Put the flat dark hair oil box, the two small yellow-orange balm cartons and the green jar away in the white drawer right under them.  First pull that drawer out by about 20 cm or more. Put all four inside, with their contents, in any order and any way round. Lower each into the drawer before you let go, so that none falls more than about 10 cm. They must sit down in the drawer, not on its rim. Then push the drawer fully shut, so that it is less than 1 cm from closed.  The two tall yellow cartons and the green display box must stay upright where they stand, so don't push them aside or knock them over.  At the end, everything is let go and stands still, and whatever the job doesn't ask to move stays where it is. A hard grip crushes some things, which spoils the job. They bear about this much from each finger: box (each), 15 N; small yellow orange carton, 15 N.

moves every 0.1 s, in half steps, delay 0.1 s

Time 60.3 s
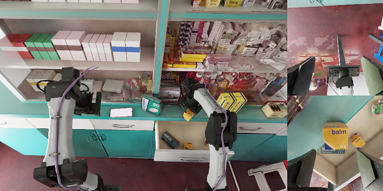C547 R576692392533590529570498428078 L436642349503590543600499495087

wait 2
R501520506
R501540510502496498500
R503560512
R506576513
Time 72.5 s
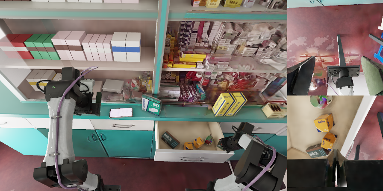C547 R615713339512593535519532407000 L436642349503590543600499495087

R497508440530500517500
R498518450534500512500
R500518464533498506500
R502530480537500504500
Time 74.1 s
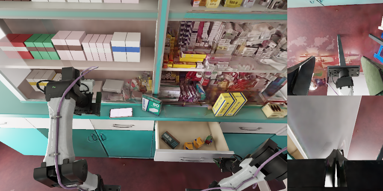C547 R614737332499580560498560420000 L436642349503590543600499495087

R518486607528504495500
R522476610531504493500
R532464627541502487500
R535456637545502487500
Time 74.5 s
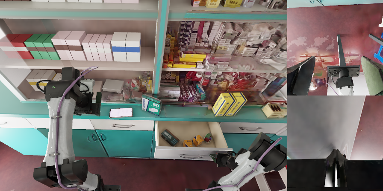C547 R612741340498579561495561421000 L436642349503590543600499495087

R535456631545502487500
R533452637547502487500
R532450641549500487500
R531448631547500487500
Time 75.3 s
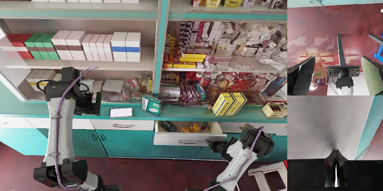C547 R614743364499568574494574432000 L436642349503590543600499495087

R523442620535502486500
R522444610531502487500
R523444602529502487500
R520448590525502489500
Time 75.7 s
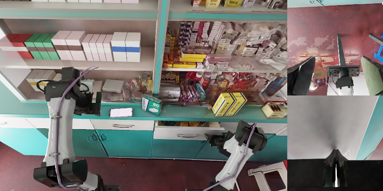C547 R615742377500562578496578438000 L436642349503590543600499495087

R517452581523502489500
R512458571519502492500
R508462557517502492500
R508464551515502494500
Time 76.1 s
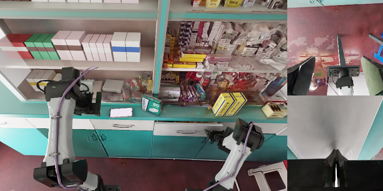C547 R616741383500560580497580440000 L436642349503590543600499495087

R508464551515502494500
R506466554515502494500
R508464557517500492500
R508464555517502492500
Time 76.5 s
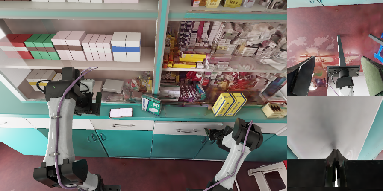C547 R616741386500560580496580440000 L436642349503590543600499495087

R507466547515502492500
R507464542515502492500
R506466538515502492500
R506466538515502492500
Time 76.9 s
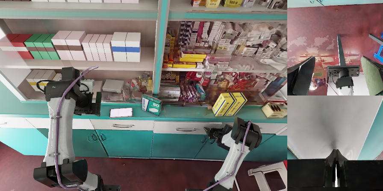C547 R616741387500560580496580440000 L436642349503590543600499495087

R506466538515502492500
R506466538515502492500
R508466535515500492500
R507466531515500494500
R507470523513500494500
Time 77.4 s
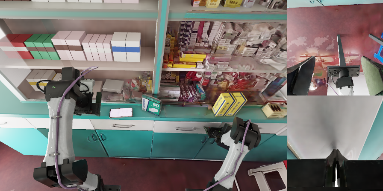C547 R617740390502559581496581441000 L436642349503590543600499495087

R506476515511498495500
R503482510510498495500
R503488506506498497500
R503488506506498497500
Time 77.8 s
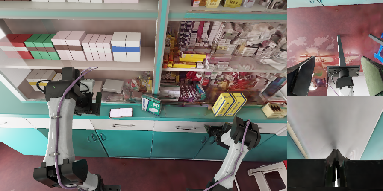C547 R617738391503557582497582443000 L436642349503590543600499495087

R503488506506498497500
R503488506506498497500
R503488506506498497500
R503488506506498497500
R503488506506498497500
R503488506506498497500
R503488506506498497500
R503488506506498497500
R502472484506498497500
R502456462506498497500
R499430434506498497540
R494412408502498500540
R497412402498496500540
R493426402494494501540
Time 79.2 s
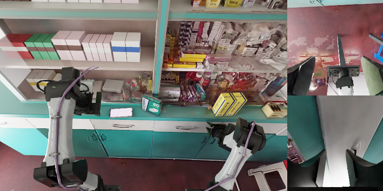C547 R618723384507550586498587450043 L436642349503590543600499495087

R484452409489492505540
R472476409481492510527
R467508423477492513509
R467530435475492513500
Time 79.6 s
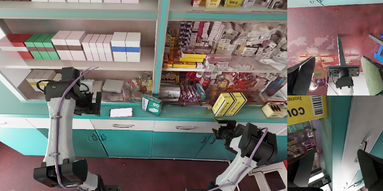C547 R620710378509545589502589455085 L436642349503590543600499495087

R468544445475492513500
R470546447477492515500
R470542449479492512500
R472540451479494512500
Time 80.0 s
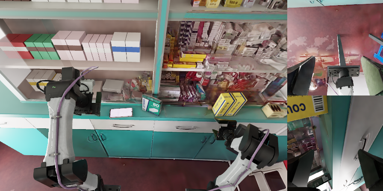C547 R619711376507547588502588453086 L436642349503590543600499495087

R477534458481496512500
R483522472487496509500
R488516483491498507500
R491514487492498505500
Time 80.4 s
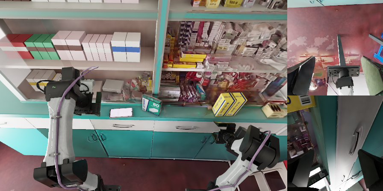C547 R617714372504552585500585448086 L436642349503590543600499495087

R493510493494500505500
R498504496
hold
hold
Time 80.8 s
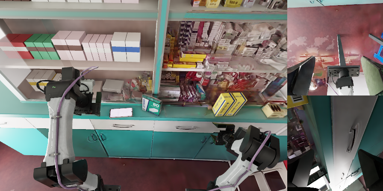C547 R616715371502555584499584446086 L436642349503590543600499495087

hold
hold
hold
hold
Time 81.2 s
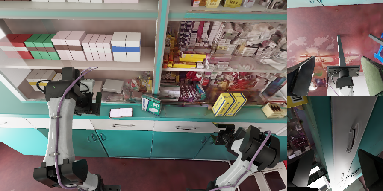C547 R616715371502555584499584445086 L436642349503590543600499495087

hold
hold
hold
hold
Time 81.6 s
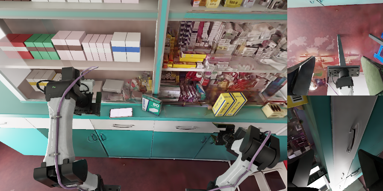C547 R616715371502555584499584445086 L436642349503590543600499495087

hold
hold
hold
hold
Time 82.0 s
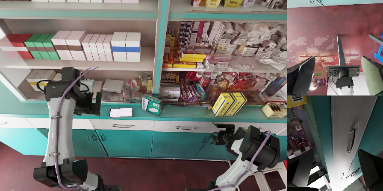C547 R616715371502555584499584445086 L436642349503590543600499495087

done
